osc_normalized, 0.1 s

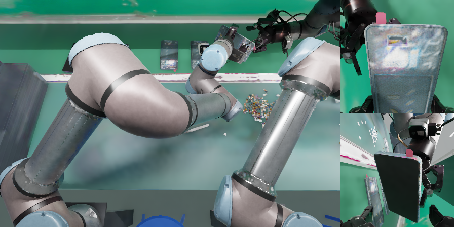R 731 -314 120, -9 99 -11, 21 13 97, 88. L 725 -246 114, 76 -38 -52, -42 32 -85, 87. Camera 73 0 780, 42 1 -91, 1 -100 -1

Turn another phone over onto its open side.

[-0.009, -0.026, -0.005, -0.047, -0.043, -0.005, -1.00, 0.018, -0.002, -0.032, 0.097, 0.020, -0.067, -0.59]
